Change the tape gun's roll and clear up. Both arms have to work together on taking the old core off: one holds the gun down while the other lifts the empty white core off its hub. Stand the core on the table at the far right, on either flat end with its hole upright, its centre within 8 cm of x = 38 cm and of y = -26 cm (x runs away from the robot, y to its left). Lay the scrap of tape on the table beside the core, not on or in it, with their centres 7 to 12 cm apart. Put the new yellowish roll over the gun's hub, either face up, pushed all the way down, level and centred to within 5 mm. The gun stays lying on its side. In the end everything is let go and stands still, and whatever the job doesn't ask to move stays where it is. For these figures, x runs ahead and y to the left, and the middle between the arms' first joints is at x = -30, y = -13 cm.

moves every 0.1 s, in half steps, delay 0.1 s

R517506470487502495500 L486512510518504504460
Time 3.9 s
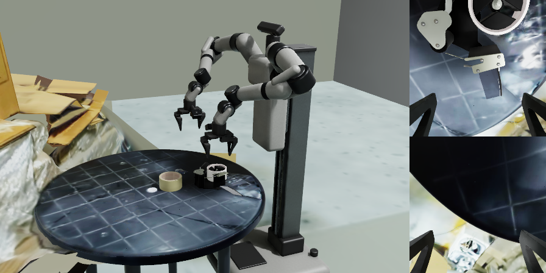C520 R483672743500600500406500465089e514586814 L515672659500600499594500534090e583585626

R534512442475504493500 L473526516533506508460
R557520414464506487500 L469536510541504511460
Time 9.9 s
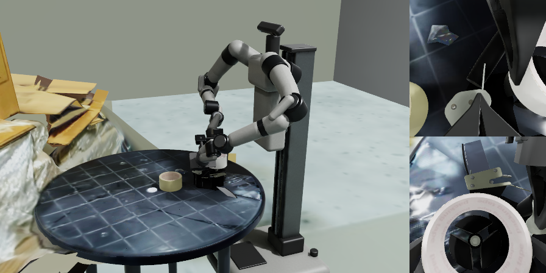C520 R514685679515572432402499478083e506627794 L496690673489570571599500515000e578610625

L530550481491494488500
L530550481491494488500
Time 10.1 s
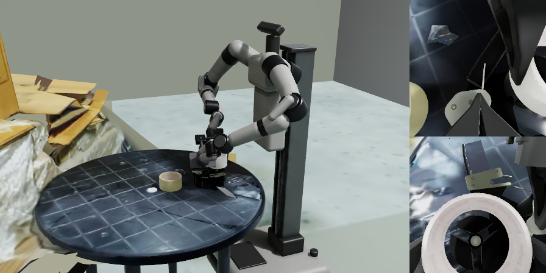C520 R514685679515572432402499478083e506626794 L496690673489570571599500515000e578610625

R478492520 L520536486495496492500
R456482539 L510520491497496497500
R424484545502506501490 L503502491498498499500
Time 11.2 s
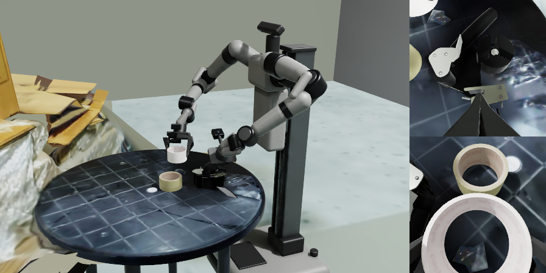C520 R467685692489573432401499515083e505621799 L515677655480570568596500529000e594587624

R378518513501534498490 L558478447497484501500
R378516513501536498490 L527486474499490502500
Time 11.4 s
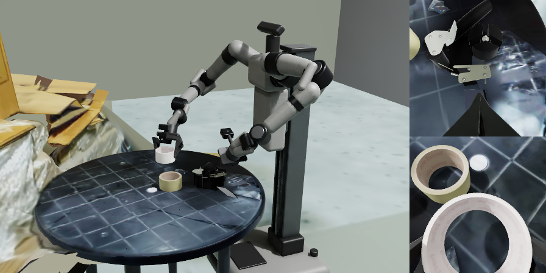C520 R454686694481573434404499527083e504623796 L522675649476571567594500534000e598580626

R377512510498536499490 L507496492
R378512509498534499490 L496500501
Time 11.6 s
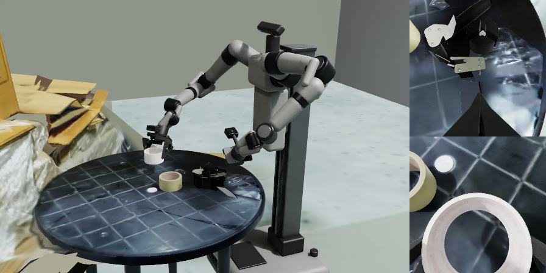C520 R445687696475573437407499537083e503625793 L525674646475571566593499536000e600578627

R380516509500534500490 L495500502
R394514504499532502490 L495500502
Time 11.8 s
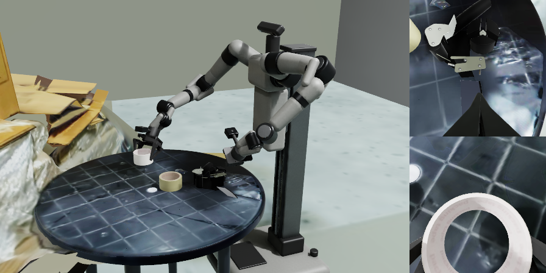C520 R432689698468573440412501548083e502627787 L525674646474571566593500537000e600577627

R411510499499528502490 L495500502
R437528496499514502490 L497500503
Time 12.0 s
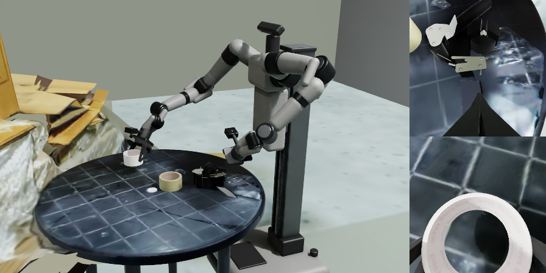C520 R419692700459573446420500561083e499629779 L525674646474571565593500537000e600577627

R450542497
R472548494
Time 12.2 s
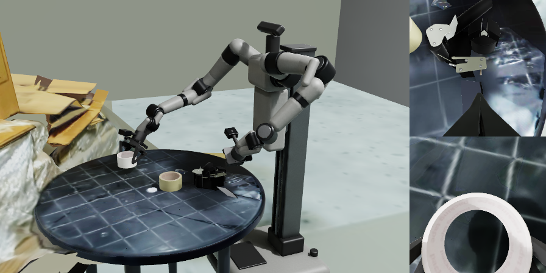C520 R414694700456573448424499564083e498629774 L525674646474571565593500537000e600578627

R486546493
R494530487
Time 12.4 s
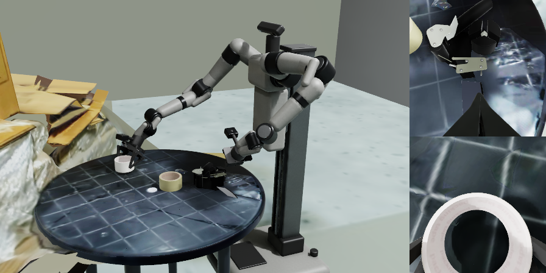C520 R410700702456574449424499565083e498629769 L525674646473571566593500537000e600578627

R500518489
R503512492
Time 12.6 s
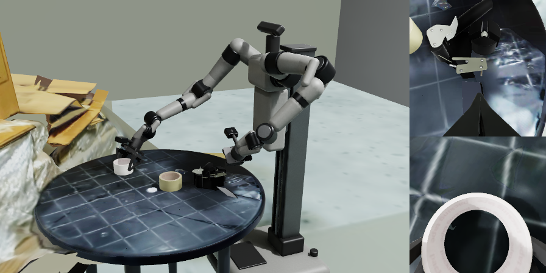C520 R409703701455573448424499565083e498629766 L524674646473571566593500537000e600578627

R501506496
R503506497
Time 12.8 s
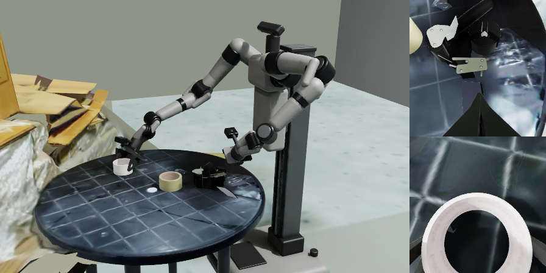C520 R408703700455573448424499564083e498629765 L524674646473571566593500537000e600578627

R503506497
R503506497
R503506497
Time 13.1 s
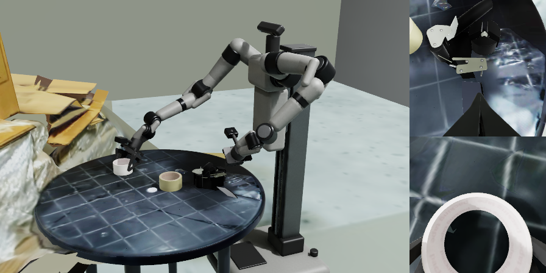C520 R408703700455573448423499564083e498629765 L524674646473571566593500537000e600578627

R504506499
R504506499
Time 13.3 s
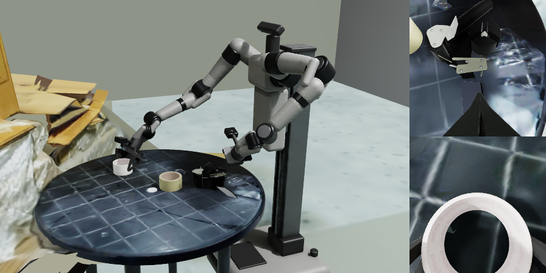C520 R408703700455573448423499564083e498629765 L524674646473571566593500537000e600578627

R503504499499500497514
R503504499499500497508
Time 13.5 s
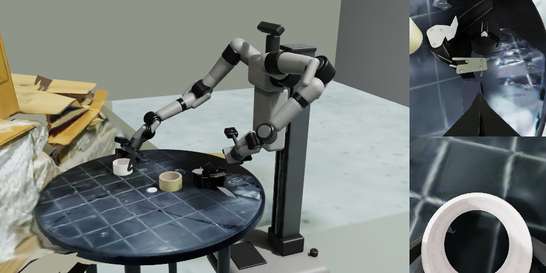C520 R408703700455573448423499564083e498629764 L524674646473571566593500537000e600578627

R504506499501500498507
hold
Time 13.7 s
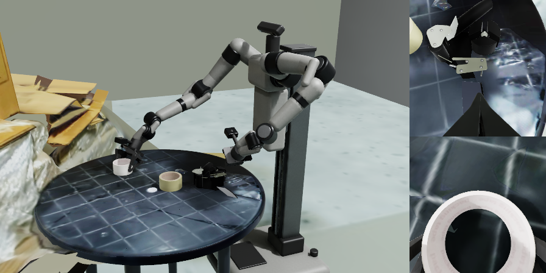C520 R409703700456573447423500564089e498629764 L524674646473571566593500537000e600578627

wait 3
R503484503
R505470508
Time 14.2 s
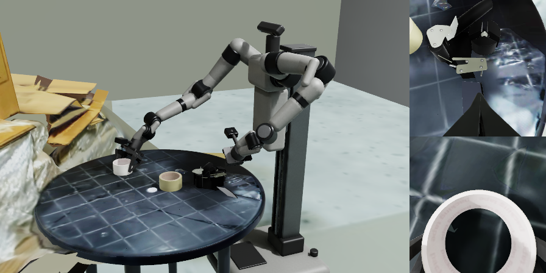C520 R409703700456573447423500564089e498629764 L524674646473571566593500537000e600578627

R505464515
R504468523
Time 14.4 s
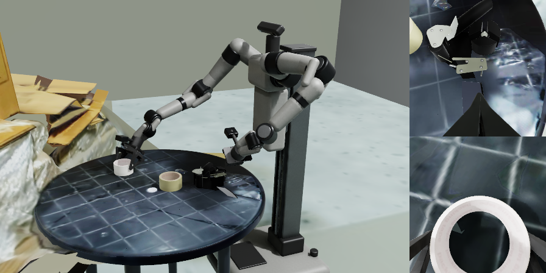C520 R410699699456572446423500563089e498629768 L524674646473571566593500537000e600578627

R507464522
R510462519
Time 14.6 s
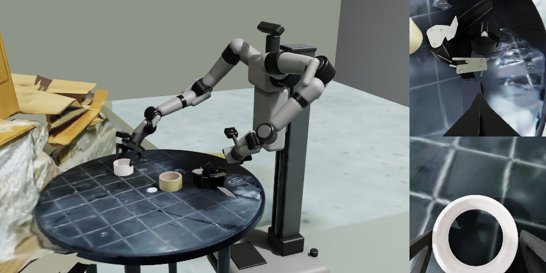C520 R410697701456572447423500564089e498629770 L524674646473571566593500537000e600578627

R523462519504490501500
R534464517509478503500
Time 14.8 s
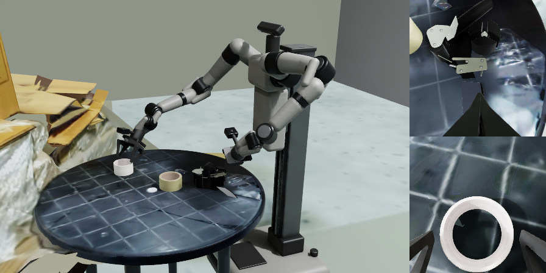C520 R412692702456572446422500563089e498628775 L524674646473571566593500537000e600578627

R546478513515460505500
R547482505518446509500
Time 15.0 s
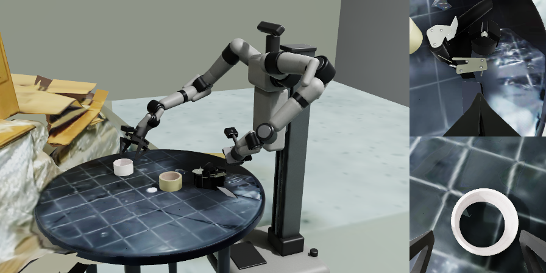C520 R417690703461574445416497554089e498625780 L524674646473571566593500537000e600578627

R548486503519440513500
R549486499519440513500
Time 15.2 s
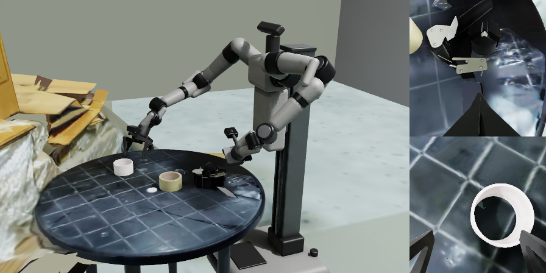C520 R421690703468576444409493541089e498622783 L524674646473571566593500537000e600578627

R552486498519440511500
R553484496519438511500
